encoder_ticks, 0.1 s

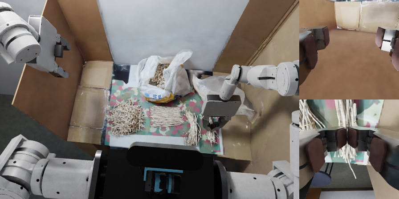R joints 30 100 83 91 14 43 -10, 332 -289 37, -23 -4 -97, 1 -100 3, 15. L joints 121 -54 -138 -101 -120 73 41, 466 414 405, 31 2 -95, -95 1 -31, 102. Camera -27 34 1266, 38 1 -93, 8 -100 2
2392,3184,2998,3087,2206,2542,1936,15,3423,1435,482,899,683,2876,2516,102

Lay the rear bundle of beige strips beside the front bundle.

2392,3184,2998,3087,2206,2542,1936,16,3422,1432,480,899,681,2876,2514,102
